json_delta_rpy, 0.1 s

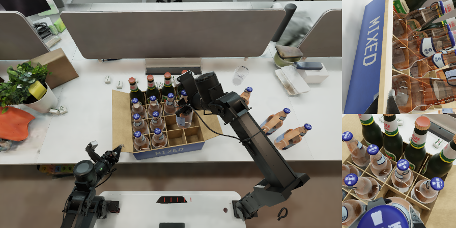R 375 -48 319, 54 45 -72, 64 -77 -1, 41. L 234 226 154, 84 -40 -37, 9 -56 82, 4. Camera -8 2 896, 48 0 -87, 0 -100 0

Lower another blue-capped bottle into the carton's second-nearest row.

{"right": {"position": {"x": -0.6, "y": 4.9, "z": -3.6}, "rotation": {"roll": 0.1, "pitch": 0.2, "yaw": 0.5}, "grip": 0.00}, "left": {"grip": 0.00}}
